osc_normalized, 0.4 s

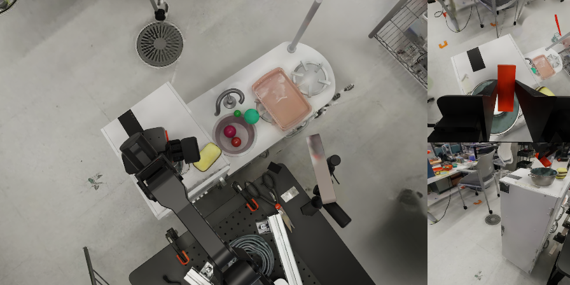R 479 1 105, 47 -23 -85, -40 -92 4, 26. Camera 280 -25 1146, 12 -8 -99, -56 -83 0

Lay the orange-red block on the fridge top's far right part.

[0.108, -0.065, 0.110, 0.021, -0.021, 0.110, 0.54]
